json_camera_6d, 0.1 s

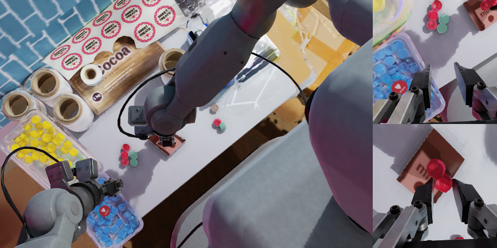R -48 26 1255, 0 16 99, -3 -99 16, 26. L -171 147 1143, 24 -3 97, 92 -31 -24, 27. Camera 1280, 0 -17 -99
{"right": {"position": [-0.048, 0.026, 1.255], "rotation": [-0.999, 0.034, -0.002, -0.033, -0.986, 0.164], "gripper": 0.026}, "left": {"position": [-0.171, 0.147, 1.143], "rotation": [-0.305, -0.951, 0.044, 0.921, -0.306, -0.241], "gripper": 0.027}}

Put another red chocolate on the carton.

{"right": {"position": [-0.048, 0.024, 1.248], "rotation": [-0.999, 0.033, -0.001, -0.033, -0.986, 0.164], "gripper": 0.027}, "left": {"position": [-0.171, 0.147, 1.143], "rotation": [-0.304, -0.952, 0.044, 0.921, -0.306, -0.240], "gripper": 0.026}}
